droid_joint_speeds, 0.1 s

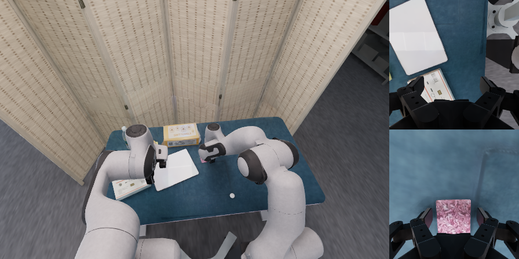R joints 10 37 8 -113 -9 148 59, 579 -59 15, 0 0 -100, -98 -19 0, 69. L joints 0 -41 1 -154 1 113 44, 332 254 316, 1 1 -100, -100 -2 -1, 85. Camera -63 80 1121, 63 -3 -78, -5 -100 0

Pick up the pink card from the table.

[0.00, 0.03, -0.01, 0.00, -0.01, 0.02, 0.00, 0.19, 0.00, 0.00, 0.00, 0.00, 0.00, 0.00, 0.00, 0.00]
